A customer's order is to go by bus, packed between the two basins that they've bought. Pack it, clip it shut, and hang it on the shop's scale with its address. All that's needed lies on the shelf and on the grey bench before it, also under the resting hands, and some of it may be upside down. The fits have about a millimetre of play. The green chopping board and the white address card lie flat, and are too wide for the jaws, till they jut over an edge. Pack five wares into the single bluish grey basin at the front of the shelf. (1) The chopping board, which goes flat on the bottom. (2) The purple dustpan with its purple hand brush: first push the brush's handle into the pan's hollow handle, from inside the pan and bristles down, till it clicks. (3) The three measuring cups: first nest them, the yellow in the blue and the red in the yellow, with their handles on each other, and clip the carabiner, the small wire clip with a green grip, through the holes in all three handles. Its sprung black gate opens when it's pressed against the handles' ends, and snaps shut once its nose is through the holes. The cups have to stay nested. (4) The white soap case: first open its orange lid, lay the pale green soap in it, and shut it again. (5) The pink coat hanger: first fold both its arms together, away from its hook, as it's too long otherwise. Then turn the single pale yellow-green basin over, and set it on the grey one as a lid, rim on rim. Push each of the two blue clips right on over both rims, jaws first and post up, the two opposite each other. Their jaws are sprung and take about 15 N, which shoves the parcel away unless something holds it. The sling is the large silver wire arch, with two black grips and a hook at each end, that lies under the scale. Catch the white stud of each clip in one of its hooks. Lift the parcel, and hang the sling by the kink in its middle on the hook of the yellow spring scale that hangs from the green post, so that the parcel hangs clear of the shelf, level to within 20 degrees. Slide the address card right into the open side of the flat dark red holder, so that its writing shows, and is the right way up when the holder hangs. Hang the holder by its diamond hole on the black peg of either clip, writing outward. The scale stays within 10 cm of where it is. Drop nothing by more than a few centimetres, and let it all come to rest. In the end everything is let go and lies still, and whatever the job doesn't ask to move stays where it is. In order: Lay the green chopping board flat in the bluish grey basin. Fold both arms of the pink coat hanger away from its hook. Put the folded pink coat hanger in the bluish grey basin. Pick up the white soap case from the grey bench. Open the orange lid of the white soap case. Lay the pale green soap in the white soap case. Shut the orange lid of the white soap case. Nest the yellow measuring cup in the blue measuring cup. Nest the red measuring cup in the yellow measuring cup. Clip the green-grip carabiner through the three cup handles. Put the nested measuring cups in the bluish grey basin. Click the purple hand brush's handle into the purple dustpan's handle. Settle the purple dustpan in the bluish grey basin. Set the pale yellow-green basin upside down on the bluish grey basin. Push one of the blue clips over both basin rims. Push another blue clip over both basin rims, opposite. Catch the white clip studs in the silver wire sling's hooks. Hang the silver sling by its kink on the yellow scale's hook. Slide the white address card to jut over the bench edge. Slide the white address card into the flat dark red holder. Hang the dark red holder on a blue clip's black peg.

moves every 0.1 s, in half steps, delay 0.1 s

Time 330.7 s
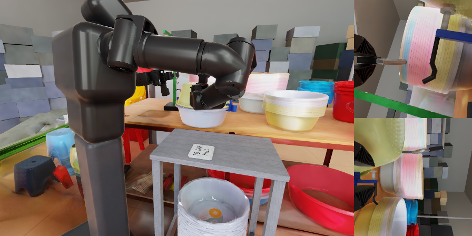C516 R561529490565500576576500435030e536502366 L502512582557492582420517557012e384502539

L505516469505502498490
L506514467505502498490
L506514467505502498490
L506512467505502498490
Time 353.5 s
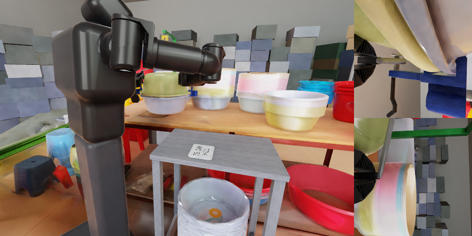C516 R523511558522498598598501478012e531500417 L438512576522463590403499524012e346503529

R500510500 L499510502e500516496
R498508499 L499508502e500514496
R498508499 L499506502
R500508500 L499506502
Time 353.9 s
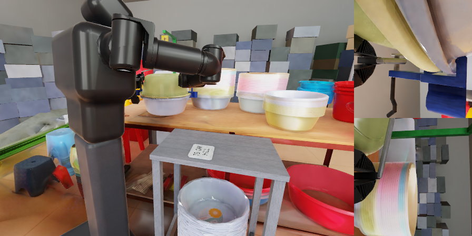C516 R523512558522498598598501478012e531501417 L438514576522463590403499524012e346505528

R500510500 L499508502
R498512499 L499510502
R498514499 L499510502
R498512499 L499510502
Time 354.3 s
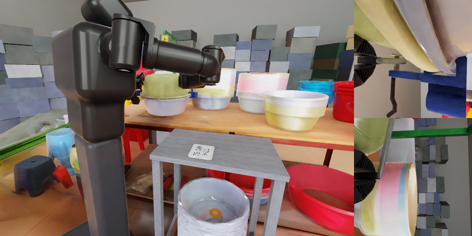C516 R523513558522497598598501478012e531501417 L438514576522462590403499524012e346505528

R498514499 L499510502
R498514499 L499512502
R498516499 L497514501
R498518499 L497514501
